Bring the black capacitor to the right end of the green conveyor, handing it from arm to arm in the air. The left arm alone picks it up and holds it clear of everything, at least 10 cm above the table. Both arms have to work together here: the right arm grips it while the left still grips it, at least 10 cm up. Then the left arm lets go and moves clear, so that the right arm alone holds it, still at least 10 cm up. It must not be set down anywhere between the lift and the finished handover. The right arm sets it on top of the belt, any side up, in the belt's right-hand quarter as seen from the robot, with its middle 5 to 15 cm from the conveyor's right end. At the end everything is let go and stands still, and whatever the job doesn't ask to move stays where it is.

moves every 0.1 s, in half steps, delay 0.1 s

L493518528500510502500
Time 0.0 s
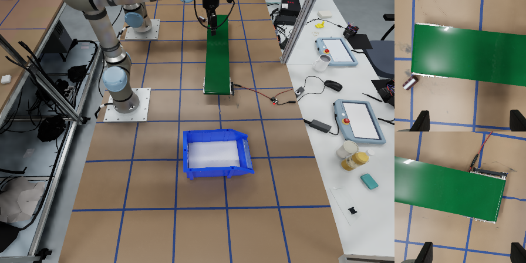C561 R516659480508600499514498401089 L518670598508599506507505400087

L485536556500518502500
L474564599500532504493
L465584631500544506493
L459602653500552508490
L454614665500558508490
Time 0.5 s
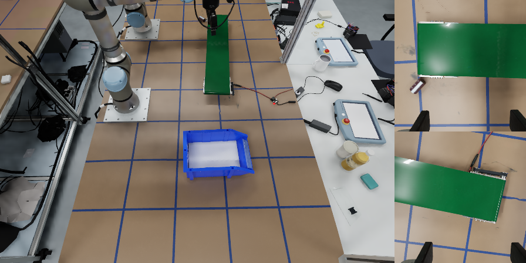C561 R516659480508600499514498401089 L515678610507600505493505400085

L454626667500560508489
L454634667500562508493
L454644659498562508491
L455652653498562508493
L459666639498562508491
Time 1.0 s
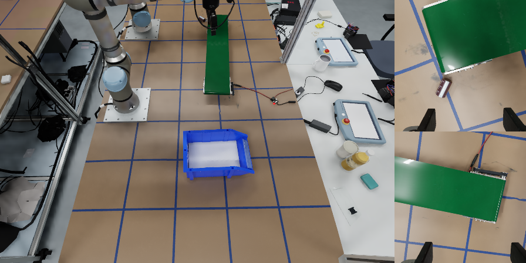C561 R516659480508600499514498401089 L509697635504600503462504408073

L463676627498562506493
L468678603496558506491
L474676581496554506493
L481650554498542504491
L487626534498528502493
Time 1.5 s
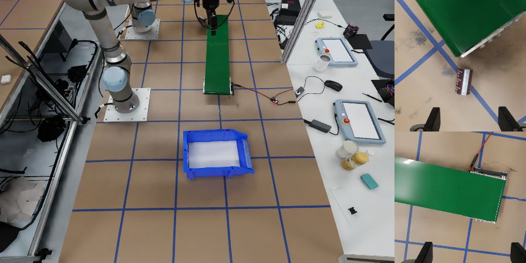C561 R516659480508600499514498401089 L504723652501600501436501423065

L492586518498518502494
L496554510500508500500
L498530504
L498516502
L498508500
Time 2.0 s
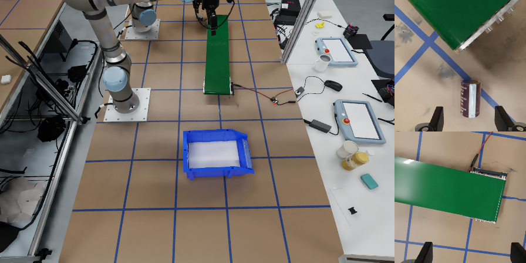C561 R516659480508600499514498401089 L503734654501600500430501428059

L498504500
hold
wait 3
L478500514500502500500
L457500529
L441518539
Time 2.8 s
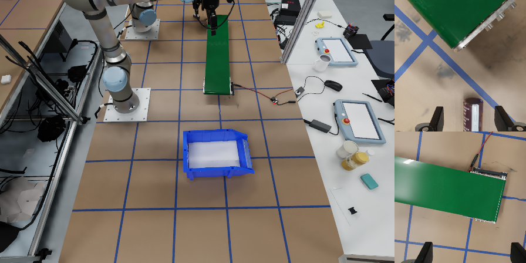C561 R516659480508600499514498401089 L502735655500600500430500428059

L433536546500504500500
L449556537
L465570525
L480570514
L490566506
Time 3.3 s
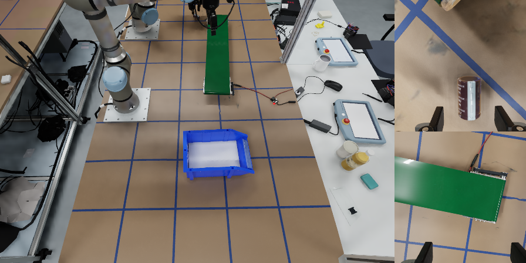C561 R516659480508600499514498401089 L494741660500600500429501429059

L496548502
L498530500
L500516500
L500508500
hold
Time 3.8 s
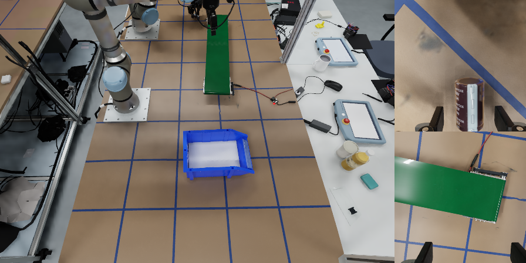C561 R516659480508600499514498401088 L493747660500600500429500430059

hold
hold
hold
hold
L500498500500500500460
L500498500500500500460
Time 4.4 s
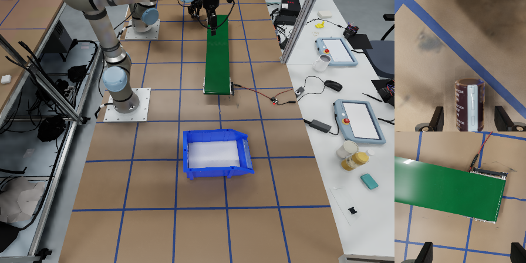C561 R516659480508600499514498401088 L493747660500600500429500430059

L500498500500500500460
hold
L500498500500500500460
L500498500500500500463
L500464500500500500469
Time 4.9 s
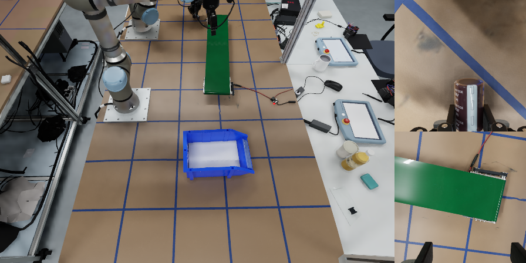C561 R516659480508600499514498401088 L493747660500600500429500430031

L500430500500500500469
L502378498494496500469
L502336496488492500490
L503310476476484501490
L505296456466476501490
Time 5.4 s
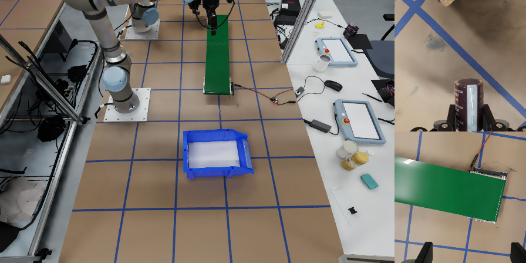C561 R516659480508600499514498401088 L493732660500600497430498428031

L510310412458470503490
L513328376452466505490
L518368336448466507490
L522400309448466509490
R500512518514502502500 L525432291446466511490
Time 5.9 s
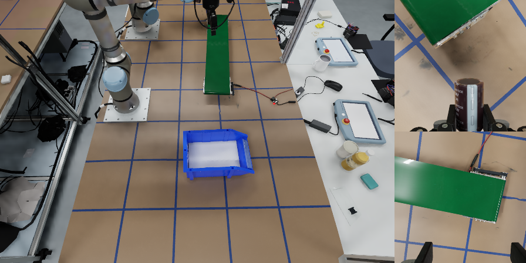C561 R516659480508600499514498401088 L495707643500596474443478421031

R501524536528502501500 L525452281446466513490
R501540558544504503493 L527466275446466515490
R502548574556504505493 L527472273446468515490
R502554586564504505490 L527476273446468517490
R502556592568506506490 L525480271446470521490
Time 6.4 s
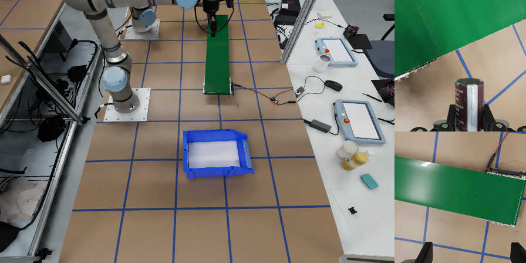C561 R516664487506598518512517402082 L500700610501585448459453422031

R502558594570506506493 L525480271447472523490
R502556594572506506493 L525480271447474525490
R504558594572506508493 L525480271445474527490
R504558594572504510493 L525480271445476527490
R504558592572504510492 L525480271445478529490
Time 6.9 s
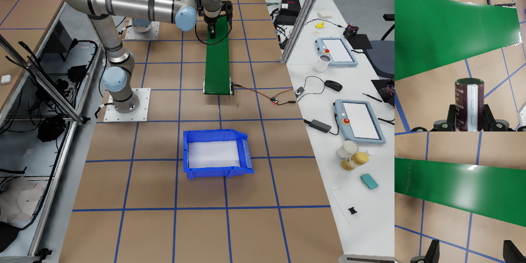C561 R516673502504585552508552415075 L504697576502568426477429434031

R504558592572504510493 L523480271445480529490
R502558590570502512492 L521482285449482529490
R502556590570502512493 L519484298453484529490
R502550578562502511493 L514486332461488525490
R501542566552502509493 L511490362468492521490
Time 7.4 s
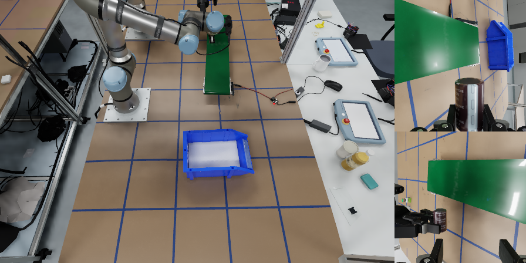C561 R517682516500560580503580440064 L508694544502546411494411454031

R501530544536502507500 L506494406478496514490
R501518528522500504500 L503498442486498508490
R500510514512500502500 L499500468494498504490
R500506506506500502500 L500502484
R500504504 L498502492
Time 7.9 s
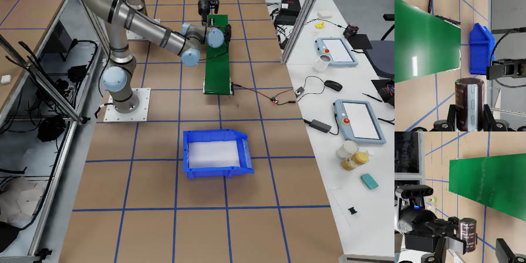C561 R517685521499548588501588452060 L509693533502538407500407462031

L498502496
L498502498
hold
hold
hold
